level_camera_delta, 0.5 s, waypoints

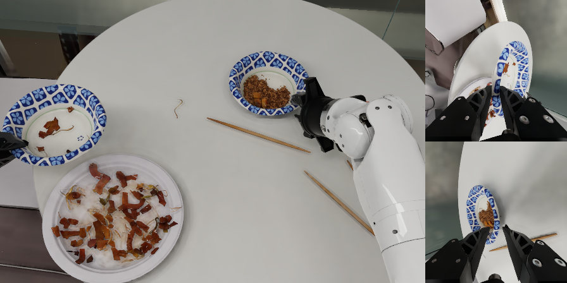R 174 766 572, -31 69 65, 30 72 -63, 23. L -335 678 420, 49 72 49, 50 -70 52, 8. Camera 827, 0 84 54, 100 0 0

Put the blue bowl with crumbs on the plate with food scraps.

R487530527500500500501 L500500500500500500499
